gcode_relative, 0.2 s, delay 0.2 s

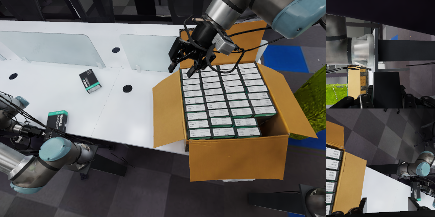R 278 68 505, -28 50 -82, -32 76 57, 71. L 85 879 24, -4 -98 -20, 1 20 -98, 44. Camera -62 20 879, 46 18 -87, 19 -98 -10

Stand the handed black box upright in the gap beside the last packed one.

T1 G91 G1 X0.0 Y0.0 Z0.0 A0.0 B0.0 C0.0 S71.4
T2 G91 G1 X0.2 Y-0.5 Z15.5 A-0.2 B0.0 C0.0 S1.3
